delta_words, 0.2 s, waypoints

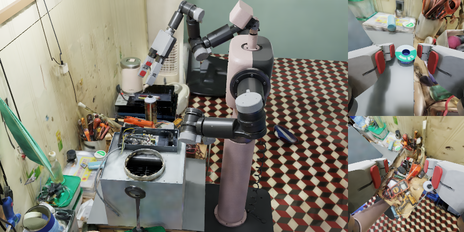R -152 948 1727, -48 82 -32, -38 13 91, 106. L -210 1252 1477, -84 55 5, 2 -6 100, 69. Camera 1344, 0 56 83, 100 0 0

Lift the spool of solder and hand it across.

R right 0 tipaway 0 L right 4 away 2 tipaway 0 open 2
